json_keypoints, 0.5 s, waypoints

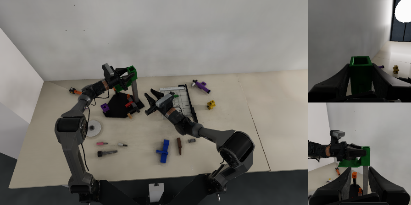R 367 -5 273, 78 62 5, 62 -78 -3, 29. L 511 89 269, 51 -86 2, -86 -51 -4, 37. Camera -130 5 992, 53 -3 -85, -6 -100 0
{"right": {"points": [273.8, -79.8, 267.4, 352.0, 14.3, 273.6, 382.9, -24.3, 272.1]}, "left": {"points": [450.0, 192.6, 267.5, 486.8, 75.0, 268.3, 535.4, 103.8, 270.6]}}

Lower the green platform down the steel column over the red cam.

{"right": {"points": [274.3, -79.2, 268.0, 352.8, 14.8, 273.3, 383.6, -23.9, 271.8]}, "left": {"points": [450.1, 190.6, 255.7, 490.1, 74.9, 243.6, 536.1, 103.5, 243.3]}}
